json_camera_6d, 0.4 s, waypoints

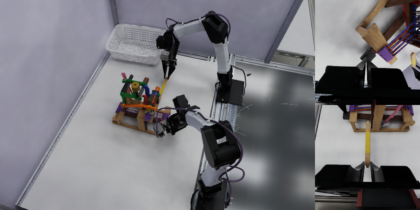R 51 -157 1306, -26 97 -5, -95 -24 18, 15. L 79 102 1180, -42 34 84, -45 -88 13, 0. Camera 1074, -1 -57 -82
{"right": {"position": [0.051, -0.157, 1.306], "rotation": [-0.165, -0.096, -0.982, -0.953, -0.242, 0.183], "gripper": 0.015}, "left": {"position": [0.079, 0.102, 1.180], "rotation": [-0.786, 0.327, -0.524, -0.453, -0.883, 0.128], "gripper": 0.000}}

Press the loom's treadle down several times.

{"right": {"position": [0.051, -0.157, 1.306], "rotation": [-0.167, -0.096, -0.981, -0.953, -0.241, 0.186], "gripper": 0.000}, "left": {"position": [0.074, 0.071, 1.161], "rotation": [-0.780, 0.361, -0.512, -0.425, -0.905, 0.010], "gripper": 0.000}}
